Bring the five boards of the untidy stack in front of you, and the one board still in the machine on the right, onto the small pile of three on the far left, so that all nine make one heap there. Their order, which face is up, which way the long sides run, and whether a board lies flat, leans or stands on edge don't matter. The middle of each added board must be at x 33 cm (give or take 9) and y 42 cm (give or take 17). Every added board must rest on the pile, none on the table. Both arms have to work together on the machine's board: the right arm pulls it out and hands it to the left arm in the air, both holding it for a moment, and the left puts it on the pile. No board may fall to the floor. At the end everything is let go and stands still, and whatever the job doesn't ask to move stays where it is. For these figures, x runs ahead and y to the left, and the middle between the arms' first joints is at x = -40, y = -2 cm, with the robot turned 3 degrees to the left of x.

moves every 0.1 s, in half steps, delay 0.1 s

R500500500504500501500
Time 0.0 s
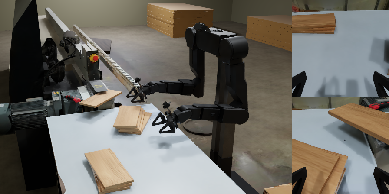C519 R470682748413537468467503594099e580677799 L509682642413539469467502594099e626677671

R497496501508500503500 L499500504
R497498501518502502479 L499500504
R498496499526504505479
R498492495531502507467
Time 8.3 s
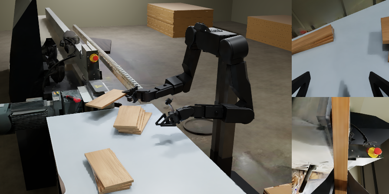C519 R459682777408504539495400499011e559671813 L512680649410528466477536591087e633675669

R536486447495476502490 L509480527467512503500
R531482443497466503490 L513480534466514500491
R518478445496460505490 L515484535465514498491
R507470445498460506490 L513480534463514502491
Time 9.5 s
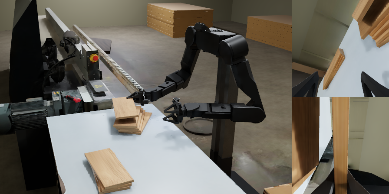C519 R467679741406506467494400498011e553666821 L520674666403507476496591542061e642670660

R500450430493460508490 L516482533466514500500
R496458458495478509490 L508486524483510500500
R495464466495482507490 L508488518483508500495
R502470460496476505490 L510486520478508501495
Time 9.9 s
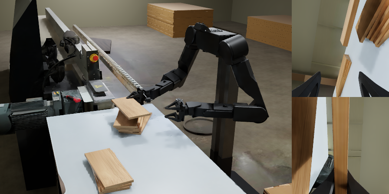C519 R468675729415504447496400499011e547663821 L522672670402503482499597523055e644668656

R498464459495476507490 L511488523481510500500
R495464473495486507490 L507490515487506500500
R497468480496488505490 L506490513489506500500
R500470477496486505490 L505488515489506502500
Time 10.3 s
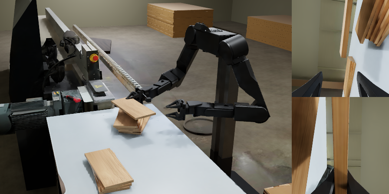C519 R468674723422503437497400499011e543662820 L524671673401502485500599512051e644667654

R497468478496488505490 L506490513489506502500
R497466480495490507490 L505490510491504501500
R499468480495490507490 L505492510491504501500
R499472485496492505490 L505490508493504502500
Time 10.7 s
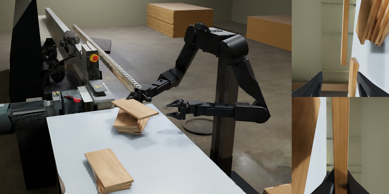C519 R468673720427503431497400498011e541661820 L524670675401501488500600504051e644666653

R499470485496492505490 L505492508494504500500
R500468483496490505490 L505490510494504500500
R498468487496492505490 L503490510
R496472492496496505490 L502492505
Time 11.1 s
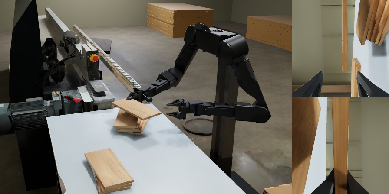C519 R468673717431504428497400498011e539661819 L525670676401501489501600501051e644666652

R497474497494498504490 L503494503
R499474496494498504490 L503494503
R500472494496498505490 L501496503
R500472494496498505490 L501496503
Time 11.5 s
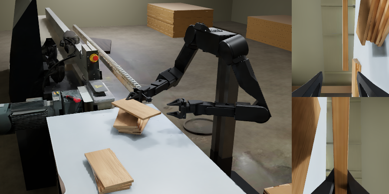C519 R468673717431503428497400498011e539661819 L525669676401501490501600500051e644666651

R499472496496498505490
R501480496
R501492498
hold
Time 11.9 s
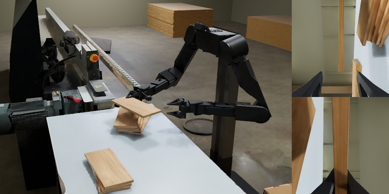C519 R468670717432501427499400499011e538660819 L525669676401500490500600500051e644666651

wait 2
L491500497500502500495
L484500492500506500495
L459498485499506502500
L436498477497506501500
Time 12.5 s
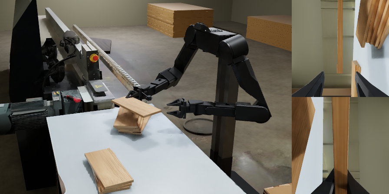C519 R468670717432501427499400500011e538660819 L524669677400501493501600501046e643666650

L447500481
L455508484
L457514491
L450514491
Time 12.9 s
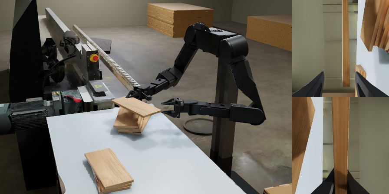C519 R468670717432501427499400500011e538660819 L516668675400500496500600499046e636667647

L453500496
L464506500
L470512500
L472510501
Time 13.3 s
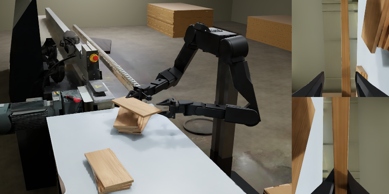C519 R468670717432501427499400500011e538660819 L510667674400500495500600498046e630668647

L473508499
L473506499
L477506500
L478506501503498499495
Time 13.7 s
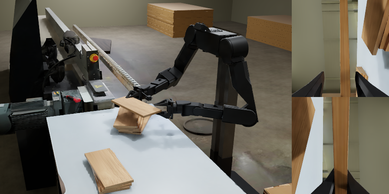C519 R468670717432501427499400500011e538660819 L507668673400500495500600498046e627669648

L480508501503498499495
L482506502503500499493
L487506502
L489506502
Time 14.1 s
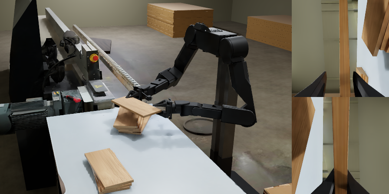C519 R468670717432501427499400500011e538660819 L506668673400500495500600498038e626669648

L489506500
L489506500
L491504501
L496502501502498501464
